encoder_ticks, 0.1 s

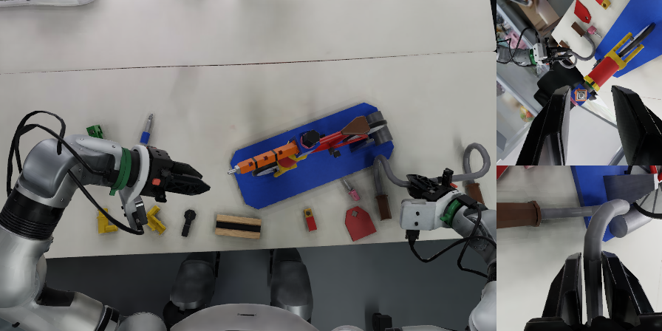R joints -91 -98 129 24 18 -47 13, 268 -302 82, 51 35 -79, 81 13 57, 12. L joints -121 77 -96 9 64 -71 46, 243 76 239, -7 -79 -60, 57 47 -68, 28. Camera 176 -7 862, 15 2 -99, 3 -100 -1
1017,929,3513,2323,2258,1510,2199,12,677,2922,955,2146,2781,1237,2571,28

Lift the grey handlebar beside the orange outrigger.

1005,919,3509,2317,2261,1511,2217,0,677,2922,955,2146,2781,1237,2571,28
